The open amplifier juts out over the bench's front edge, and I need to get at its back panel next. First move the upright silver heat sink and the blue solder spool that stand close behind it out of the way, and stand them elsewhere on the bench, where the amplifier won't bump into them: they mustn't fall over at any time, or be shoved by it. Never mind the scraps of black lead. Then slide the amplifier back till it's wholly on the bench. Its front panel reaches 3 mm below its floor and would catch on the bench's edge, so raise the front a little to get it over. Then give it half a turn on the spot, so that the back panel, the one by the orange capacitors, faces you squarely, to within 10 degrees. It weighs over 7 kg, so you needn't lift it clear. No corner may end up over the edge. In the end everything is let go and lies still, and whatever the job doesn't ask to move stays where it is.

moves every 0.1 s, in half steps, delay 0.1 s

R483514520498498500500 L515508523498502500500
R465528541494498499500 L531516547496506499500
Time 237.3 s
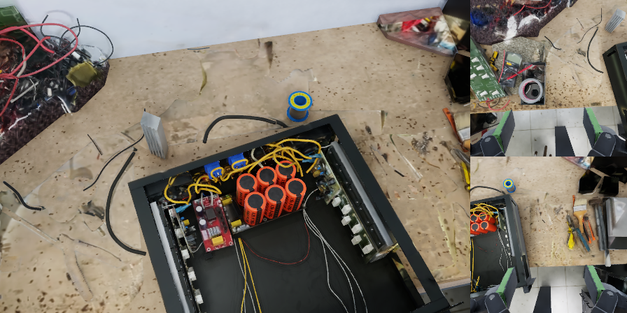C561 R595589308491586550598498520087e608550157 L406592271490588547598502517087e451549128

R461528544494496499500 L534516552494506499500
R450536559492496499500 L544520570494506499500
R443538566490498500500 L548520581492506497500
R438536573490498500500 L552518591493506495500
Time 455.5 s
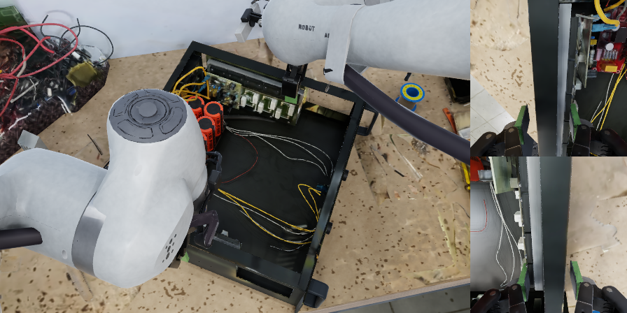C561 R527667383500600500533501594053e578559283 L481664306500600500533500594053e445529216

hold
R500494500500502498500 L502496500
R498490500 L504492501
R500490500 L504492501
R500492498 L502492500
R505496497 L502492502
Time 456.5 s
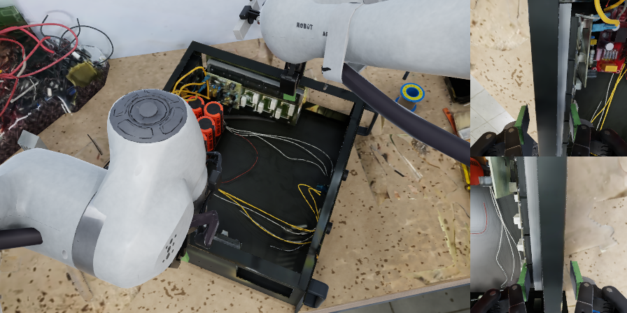C561 R527666384500600500534500594053e577559283 L481664306500600500534500594053e445529216

R503496496 L502492500
R502496498 L500494498
L500496498
L499496496
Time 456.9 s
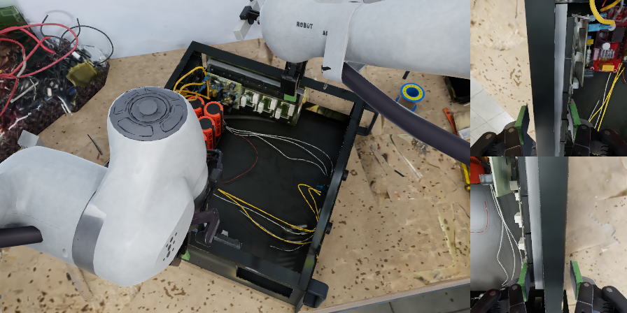C561 R527665384500600500534500594053e577559283 L481663306500600501534499594053e445529216

L499498496
hold
hold
hold
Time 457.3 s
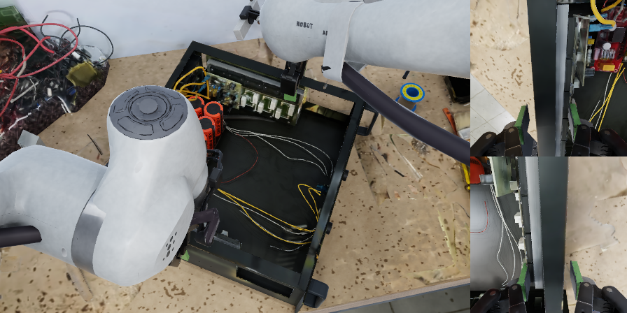C561 R527665384500600500534500594053e577559283 L481663306500600500534500594053e445529216

hold
R502498498500500498460 L500500500500498500460
R502498498500500498460 L500500500500498500460
R502500498500500498460 L502500500500500500460
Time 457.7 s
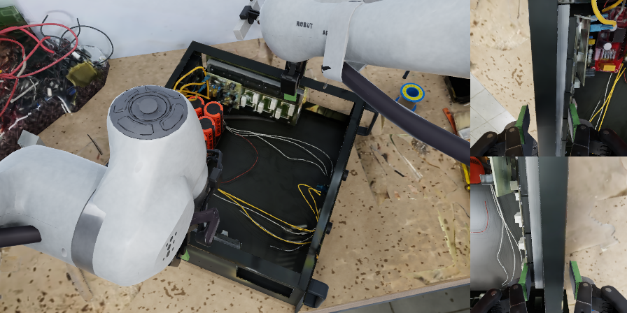C561 R527665383500600499534501594044e577559283 L481663306500600500533500594044e445529216

R504500503502500498463 L500502498500500500463
R504500503502500498463 L501502496498500500466
R504500503502500498463 L501502496498500500466
L501502496498500500466
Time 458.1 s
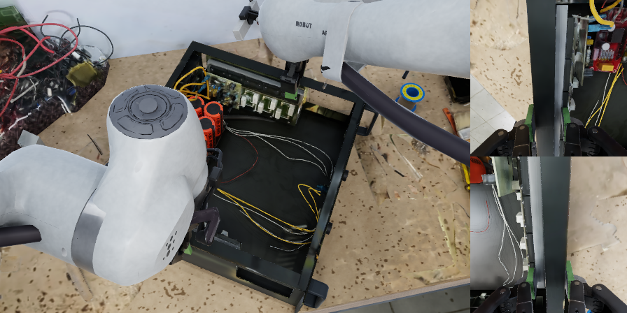C561 R527665383500600499534501594037e577559283 L481662306500600500533500594034e445529216

hold
hold
hold
hold
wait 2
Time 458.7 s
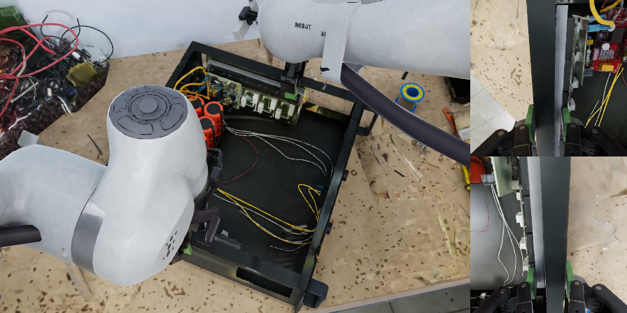C561 R527665383501600499534500594037e577559283 L481662306500600500533500594034e445529216

hold
hold
hold
hold
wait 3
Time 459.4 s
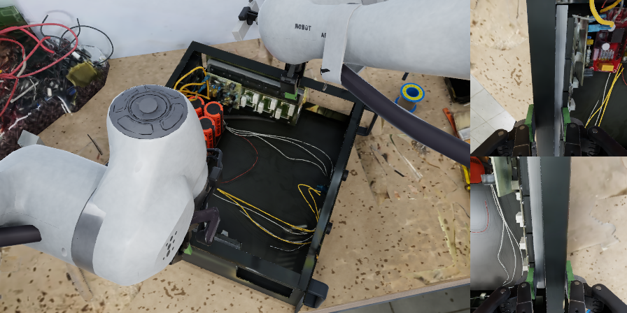C561 R527665383501600500534500594037e577559282 L481662306500600500533500594034e445529216

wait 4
R502494502 L500496500
R500488502502498500490 L502490502
R499482504 L501486504
R499476504 L503480505
R497470506 L505474505
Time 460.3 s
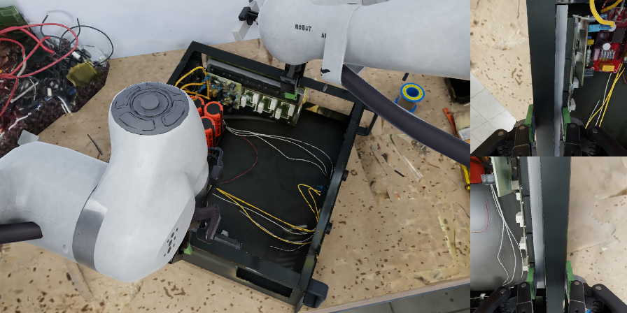C561 R527665383501600500534500594037e577559282 L481662306500600499533501594034e445529216

R495466507 L507470505
R492460509 L509464506
R488454510 L512460504504500499490
R486448512 L514454504
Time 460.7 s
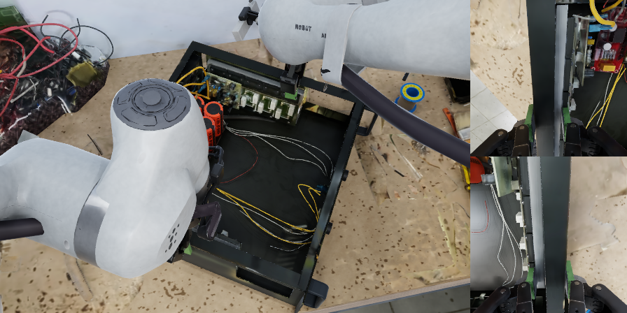C561 R527665383501600500534500594037e577559282 L481662306499600498533502594034e445529217

R484444514 L515450504507500497490
R482438513 L517444505507500497490
R479432515 L519440505507500497490
R477426517 L524434504507500497490
R475422518 L526430504507500497490
R473422518 L526430504507500497490
R471422520 L526430502509500497490
R467422519 L528430502509500497490
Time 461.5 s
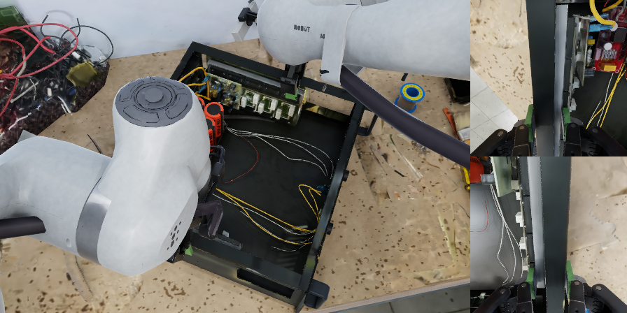C561 R527665383502600500534499594037e577559282 L482662306499600497533503594035e445529217

R500500500500500500490 L500500500500500500490
hold
L493500507
L493500507
R500500500500500500517 L493500507500500500519
R500500500500500500517 L493500507500500500519
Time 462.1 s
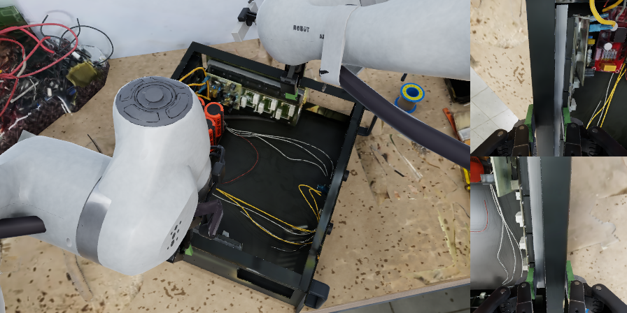C561 R527665383502600500534499594037e577559282 L482662306499600497533503594035e445529217

R500500500500500500517 L493500507500500500519
R497500495498500502510 L494498511502500498513
R486502486 L499498520507500497500
R486502486 L503496521509502497500
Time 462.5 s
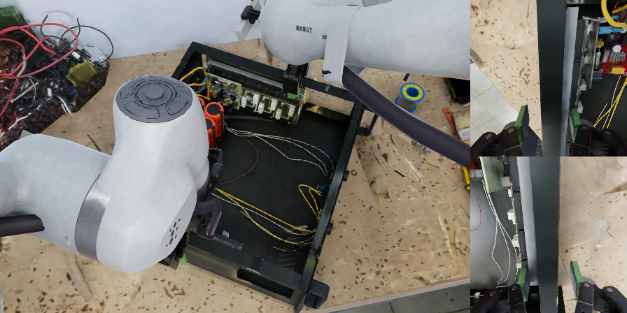C561 R529665385503600502534497594054e577559282 L480662304498600494532507594053e445529217

R486502488 L505498519507502497500
R488502488 L506500515507502497500
R488502488 L503502509
R491502491 L501502504
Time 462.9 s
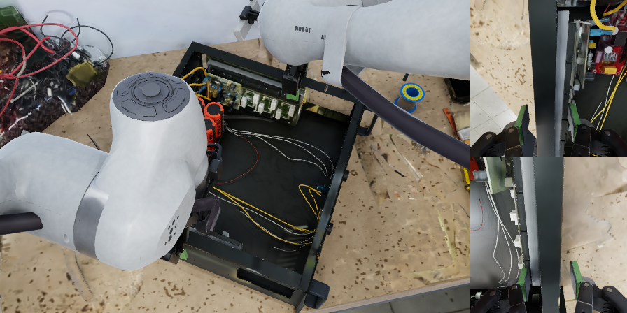C561 R528665384503600501534498594053e577559282 L481662306499600496532504595053e445529217

R493502493 L500504500
R496502497 L500504498
L501508496502500498500
R500502502499500506500 L501508494506500499500
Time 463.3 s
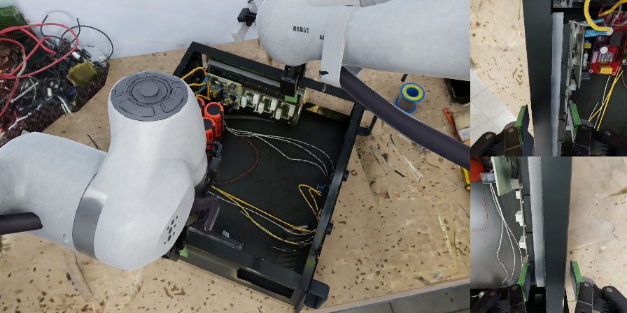C561 R527665383503600500533499594053e577559282 L481662307499600497533503594053e445529217

R499502504499498506500 L501508492
R501502504 L499504492
R501502504 L499500492
R499502504 L501496494
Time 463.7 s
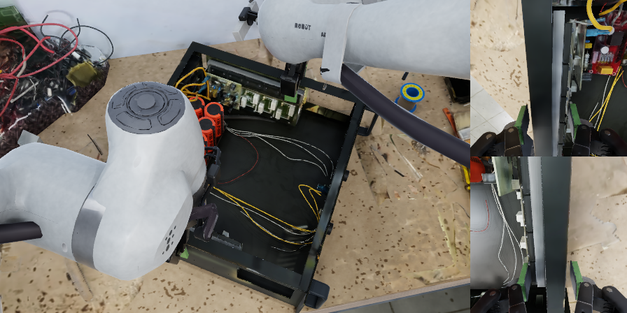C561 R527665383501600499534500594053e577559282 L481663307500600499533500594053e445529217

R499502504 L501494494
R499504504 L501494494
R499504504 L501494494
R498504502 L499494496
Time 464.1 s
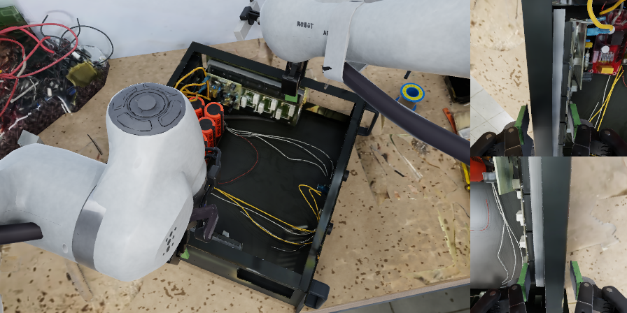C561 R527665383500600499533501594053e578559282 L481663307500600500533500594053e445529217

R498502502 L499494496
L496494497
L498496498
hold
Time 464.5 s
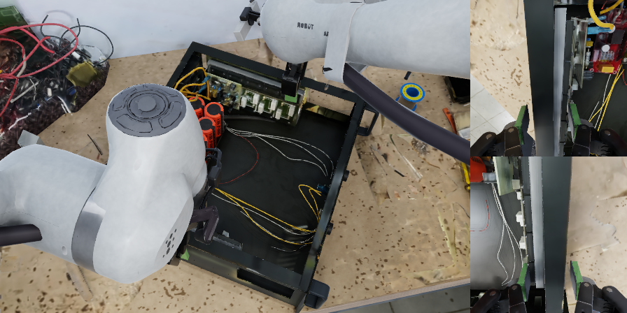C561 R527665383500600500533500595053e578559282 L481663306500600500533500594053e445529216

hold
hold
hold
hold
R500500502500502500460 L500502502500500500460
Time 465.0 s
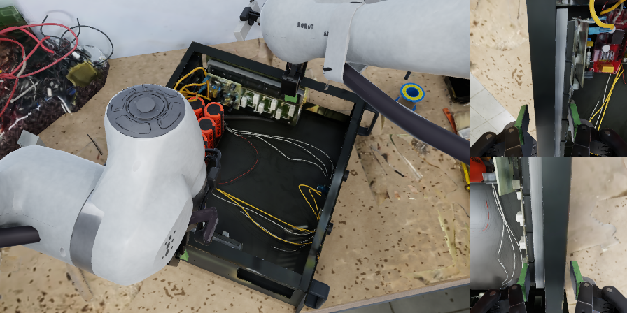C561 R527665383500600500533500595053e578559282 L481662306500600500533500594053e445529216

R500500502500502500460 L500502502500500500460
R500500502500500500460 L500502502500500500460
R501500504500500500463 L500502502500500500463
R501500504500500500463 L500502500500500500466
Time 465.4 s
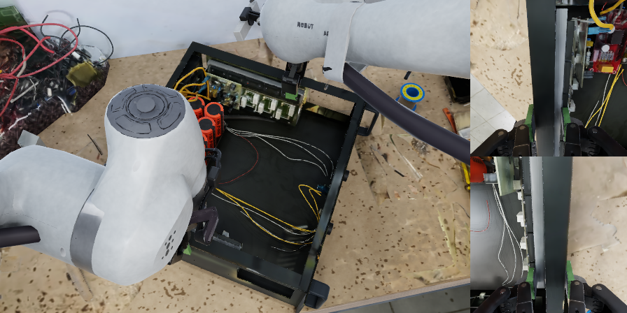C561 R527665383500600499533501594037e578559282 L481662306500600500533500594034e445529216

R501500504500500500463 L500502500500500500466
L500502500500500500466
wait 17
R499494504 L500498502
R499488504502502498490 L499492504
R499482506 L501488506
R499478508 L501482506
R494472509 L503478507
R492466511 L505472507
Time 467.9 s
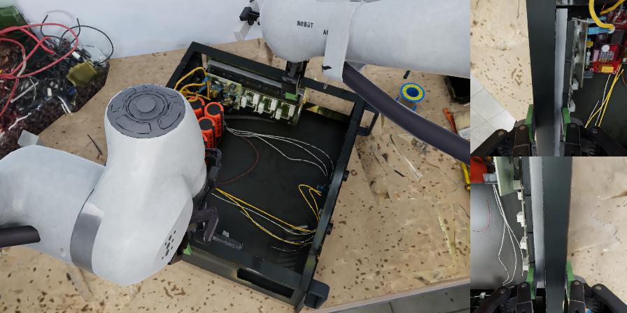C561 R527665383500600499533501594037e578559283 L481662306500600500533500594034e445529216

R490460513 L507468507
R488454512 L509462506
R486448514506502499490 L511458506
R483442516508500499490 L513452506502500500490
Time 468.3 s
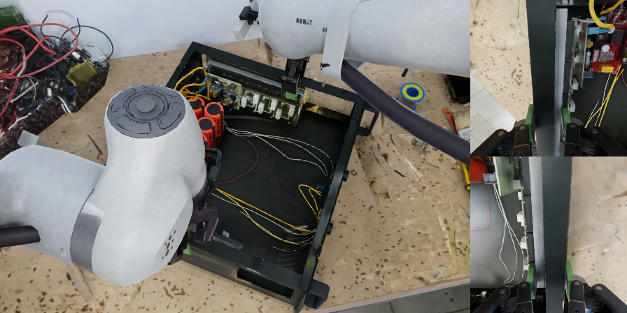C561 R527665383500600497533502594037e577560283 L481662306500600500533500594034e445529216

R479436517508500499490 L515448506
R477430519508500499490 L517442507
R474426520508500499490 L519438505
R472420522510500500490 L523432506
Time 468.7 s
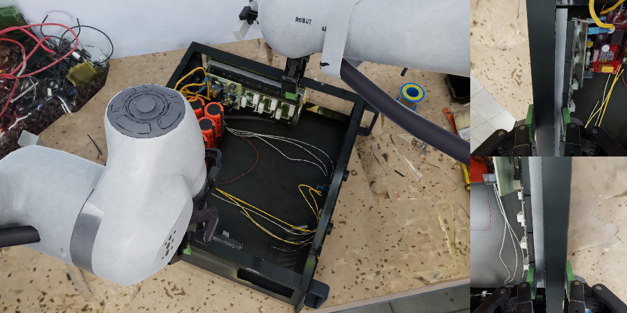C561 R527665383501600497533503594037e577560283 L481662306500600500533500594034e445529216

R470420522510500500490 L524432504
R468420521510500502490 L526432502
R466420521512500502490 L526432502
R464420521512500502490 L528432500
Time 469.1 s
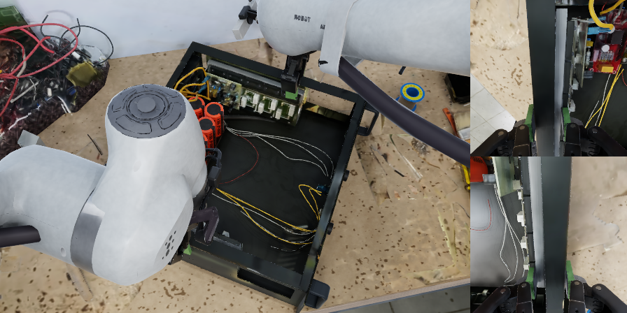C561 R527665383501600496533504594037e577561284 L481662306500600500533500594034e445529216

R462420520512500502490 L531432499
R460420520512500502490 L531432497
R458420520512500502490 L533432497
R458420520512500502490 L533432495
R456420519512500502490 L535432494
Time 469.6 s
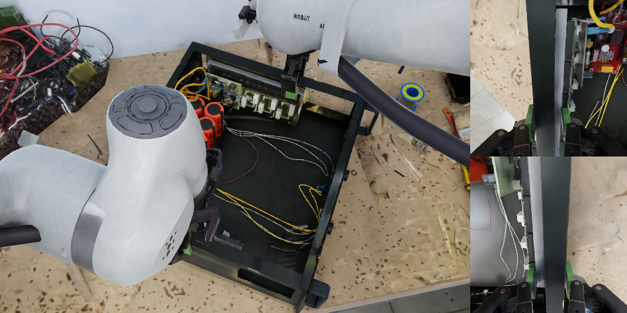C561 R527665383501600495533504594037e577561284 L481662306500600500533500594034e445529216

R454420521512500502490 L535432494
R454420521512500502490 L536432492
R452420519512500502490 L538432492
R450420518514500502490 L538432490
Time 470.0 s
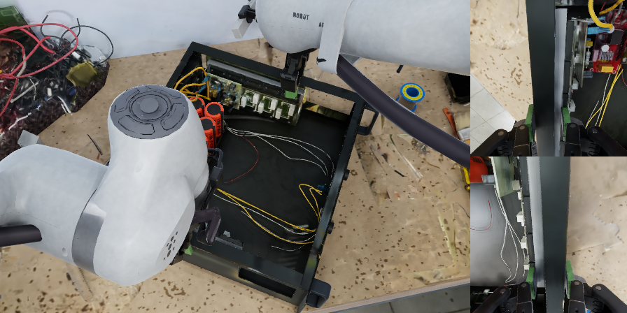C561 R527665383501600495533504594037e577562284 L481662306500600500533500595034e445529216

R450420518514500502490 L538432488
R449420518514500502490 L538432488
R447420518514500502490 L541432486
R446420520514498502490 L541434484502498500490
R444420519514498502490 L543434485
R500500500500500500490 L500500500500500500490
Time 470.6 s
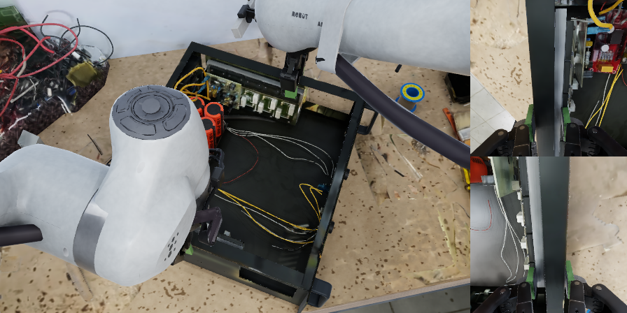C561 R527665383502600495533504594037e577562284 L482662306500600501532500595034e445529216

hold
hold
hold
R500500500500500500517 L500500500500500500520
R500500500500500500517 L500500500500500500520
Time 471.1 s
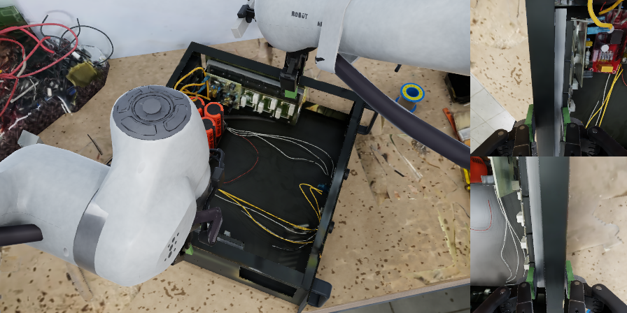C561 R527665383502600495533504594037e576562284 L482662306500600501532500595034e445529216

R500500500500500500517 L500500500500500500520
R498500498500500500511 L500498500500500500513
R495500493 L501496504
R493502491 L501494504
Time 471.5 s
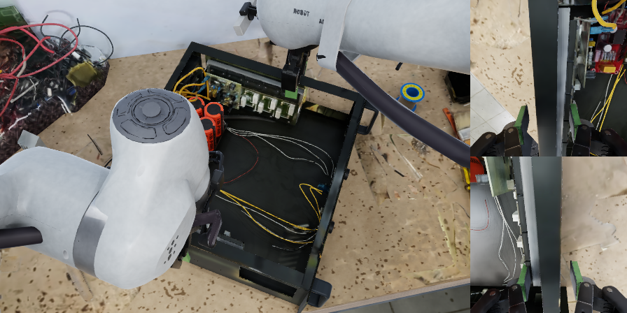C561 R527665384501600495534504594054e577563285 L481663305500600500532500595054e445529216

R493500491 L501494504
R495500491 L501494504
R495500491 L501494504
R499500494 L501496504
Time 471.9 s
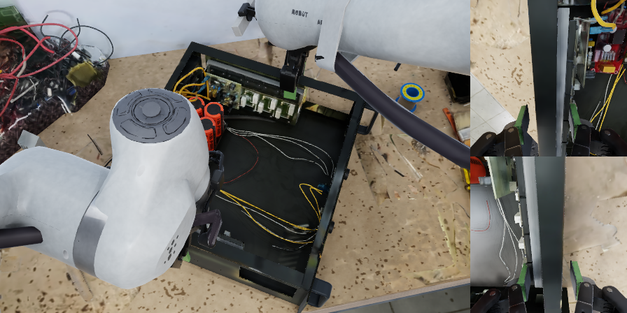C561 R527665384501600495533504594054e576563285 L481663306500600501532500595053e445529216

R501500494 L502496502
R505500495
R504502499506500501500 L503500496
R506502501512498504500 L505502493498498500500
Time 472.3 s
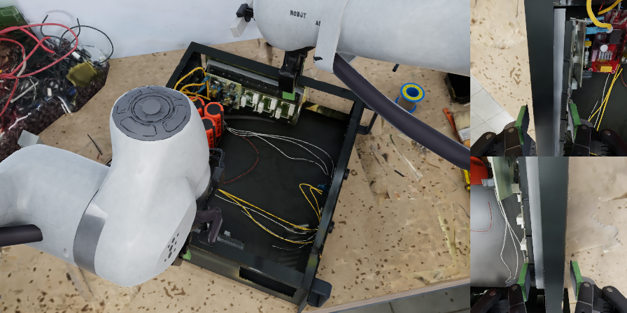C561 R526665384501600495533504594054e576563284 L482662306500600501532499595053e445529216

R506500501510498504500 L506502491
R511496494506498501500 L503502492
R515488492 L503502492
R515486494 L501502494
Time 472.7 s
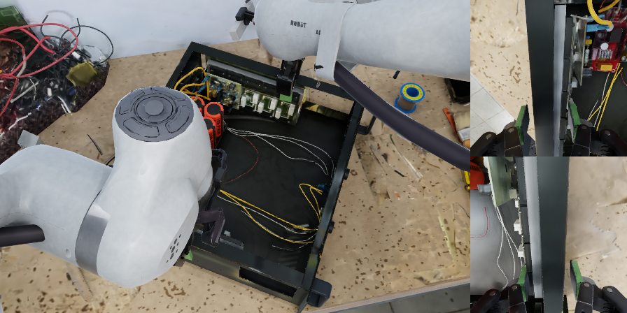C561 R525667385499600498532502595054e576562284 L482662306500600501532499595053e445529216

R513486494 L501502494
R513488496 L501502494
R511490496 L501502494
R509492495 L501502494
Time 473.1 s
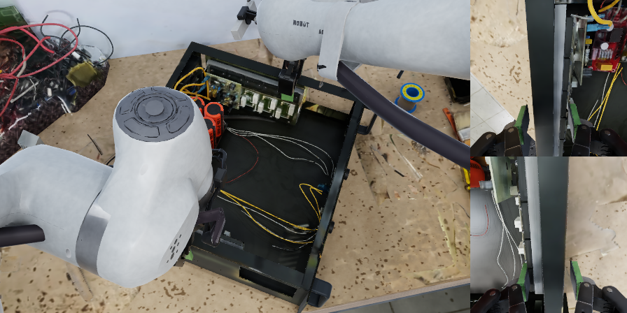C561 R526666384499600499533501595054e577561283 L482662306500600501532499595053e445529216

R505496497 L499502494
L499502494
L499502496
R499502504
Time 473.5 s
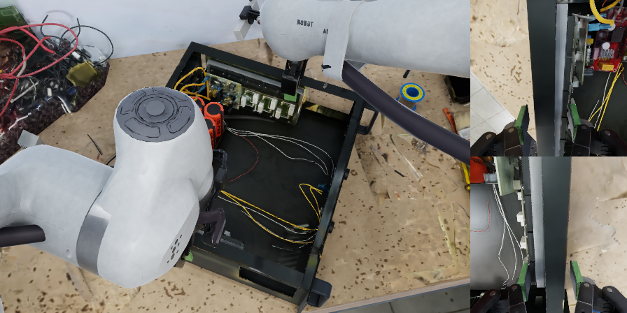C561 R527665383499600499532501595054e577559282 L482662305500600501532500595053e445529216

R499502504
R499502504
R499502504
R499502504
R499502504
R499502504
R499502504
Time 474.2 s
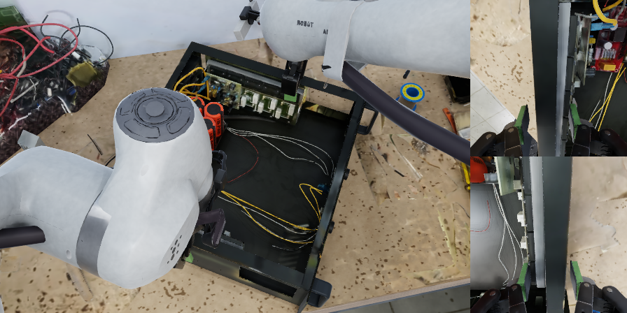C561 R527665383499600499532501595054e577559282 L482663305500600500531500595053e445529216

R499502504502500498460 L500500500500502500460
R499502504500500500460 L500500500500502500460
R497502504500500500460 L500500500500502500460
R497502504500502500463 L500500498498502500463
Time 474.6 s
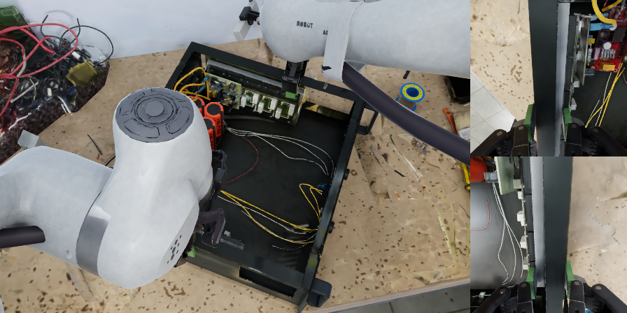C561 R527665383500600499531501595037e577559282 L483663305500600501531499595035e445529216

R499502504500502500463 L499500496498502500466
R497502504500502500463 L499500496498502500466
R497502504 L499500496498502500466
R499502504
R499502504
R497502504
R497502504
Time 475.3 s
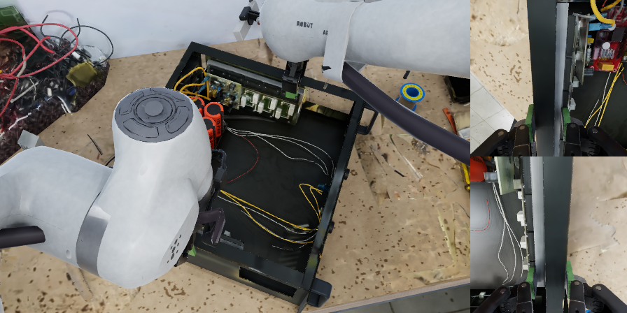C561 R527665383500600499531501595037e577559282 L483663306500600501531499595034e445529216

R499502504
R497502504
R497502504
R497502504
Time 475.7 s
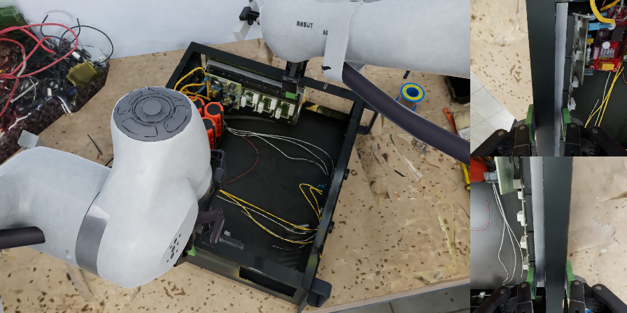C561 R527665383500600499531501595037e577559282 L483663306501600500532499595034e445529216

R497502504
R497502504
R497502504
R497502504
R497502504
R497502504
R497502504
R497502504
R497502504
R499496506 L500496500
R499492508502500498490 L502490502
R496486510 L501486504
R496480510 L501482504
R494476511 L503476505
R492470513 L505472505
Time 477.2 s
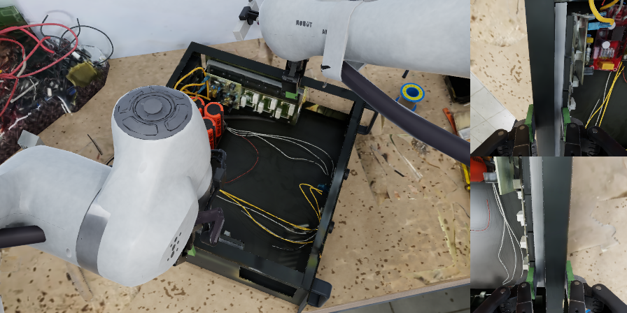C561 R527665383500600499532501595037e577559283 L483663306500600500533500595034e445529216

R490464515 L507468505
R487460516 L509464506502498500490
R485454518506500501490 L511458506
R483448518508500501490 L513454506
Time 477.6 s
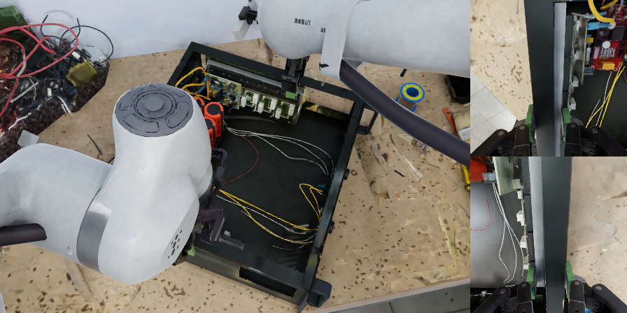C561 R527665383501600498532502595037e577560283 L483662306500600499533501594034e445529216

R481444519508498501490 L515450506
R478438521508498501490 L517446507
R476432523508498501490 L519440507
R474428524508498501490 L521436505506498499490
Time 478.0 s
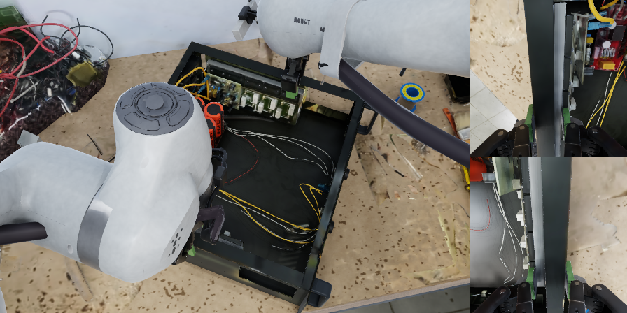C561 R527665383501600497532502595037e577560283 L483662306500600499533501594034e445529216

R472422526510498502490 L523432506506498499490
R470418526510498502490 L525428506506498499490
R467412527512498504490 L527422506507498497490
R465406529512498504490 L529418507509498497490
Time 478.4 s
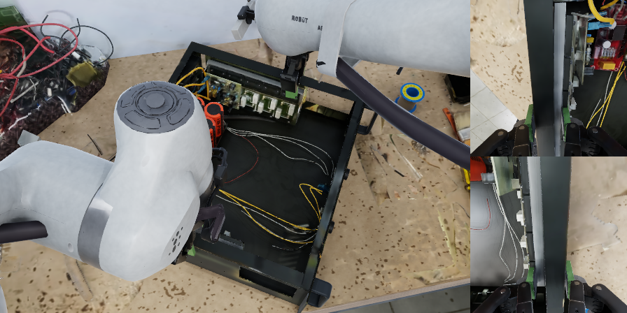C561 R527665383503600496533503594037e576561284 L483662306500600498533502594034e445529217

R463406529512498504490 L530418505508498499490
R461408528514498504490 L530418505508498499490
R461408528514498504490 L532420503508498499490
R459408528513498506490 L532420503508498499490
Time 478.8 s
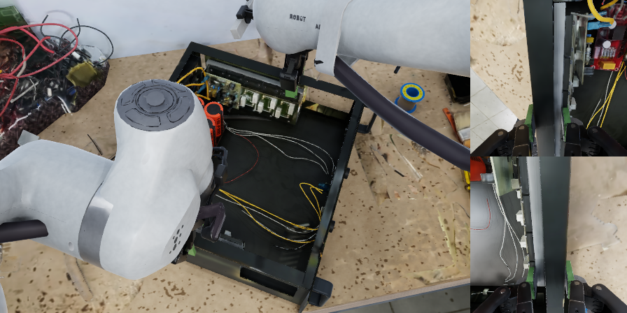C561 R527665383503600496533503594037e576562284 L483662305500600498533502594034e445529217

R457408528513498506490 L534420501508498499490
R455408527513498506490 L536420500508498499490
R455410527513498506490 L536420500508498499490
R453410527513498506490 L537420498508498499490
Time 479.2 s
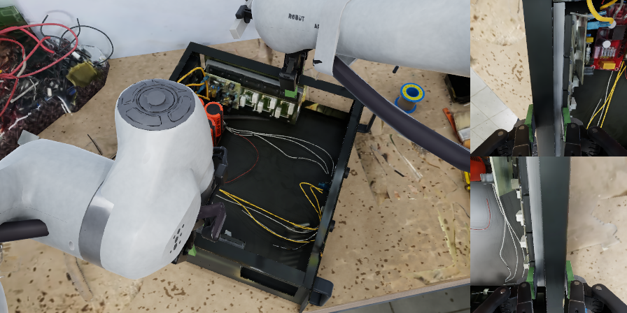C561 R527665383504600496532503595037e576562284 L483662305500600498533502594034e445529217

R453410527513498506490 L539420498508498499490
R453410525513498506490 L539420498508498499490
R500500500500500500490 L500500500500500500490
hold
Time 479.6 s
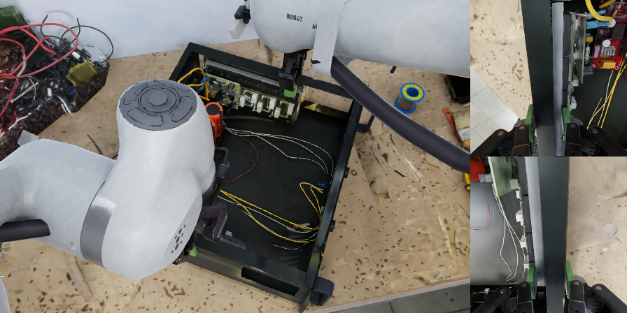C561 R526665384504600495532503595037e575563284 L483662305500600497533502594034e445529217

L493500507
L493500507
R500498500500500500517 L493500507500500500519
R500498500500500500517 L493500507500500500519
R500498500500500500517 L493500507500500500519
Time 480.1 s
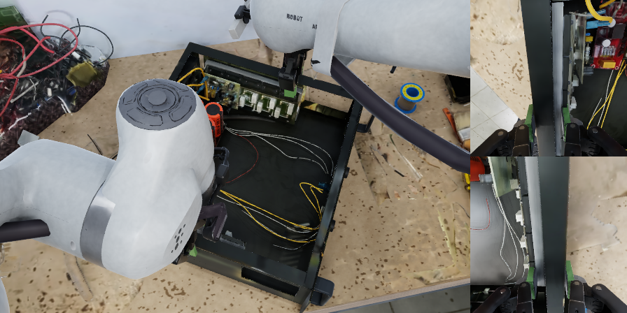C561 R526665384504600495532503595040e575563284 L483662305500600497534503594037e445529217

R498500498500500500511 L494498511502500500514
R495498493 L499496520506498499500
R493498493 L501496520506498499500
R495498493 L503496519506498499500
